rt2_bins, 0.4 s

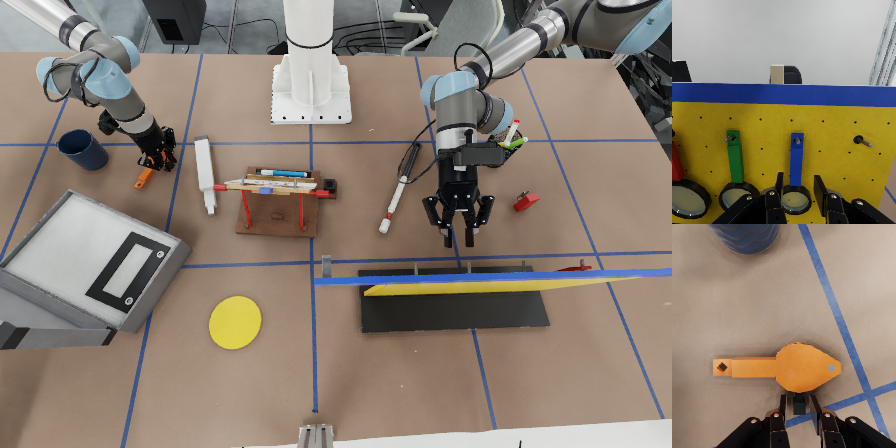R 282 -422 15, 0 0 -100, -93 36 0, 32. L 641 286 237, 91 -1 -41, -1 -100 0, 40. Camera 849 3 804, -41 7 -91, 6 100 5

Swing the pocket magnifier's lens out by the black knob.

0 128 128 128 128 128 128 161 128 128 128 128 128 128 138
